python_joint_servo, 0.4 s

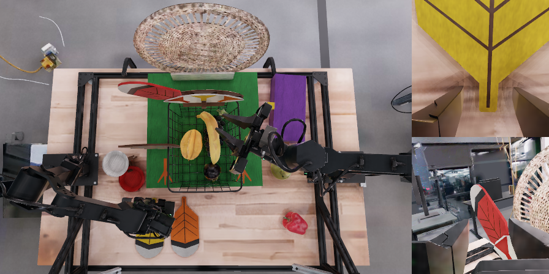R joints -5 73 50 30 23 5, 103 -48 374, 46 88 11, 88 -45 -13, 31. L joints -26 104 58 -44 0 69, -130 188 17, 0 -1 -100, 9 100 -1, 40. Camera -2 -3 920, 13 -1 -99, 0 -100 1
right.servo_j([-0.085, 1.268, 0.869, 0.532, 0.401, 0.079])
right.gripper.move(0.031)
left.servo_j([-0.449, 1.809, 1.020, -0.763, -0.002, 1.207])
left.gripper.move(0.040)

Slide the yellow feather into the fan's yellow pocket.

right.gripper.move(0.032)
left.servo_j([-0.447, 1.821, 1.012, -0.744, -0.005, 1.212])
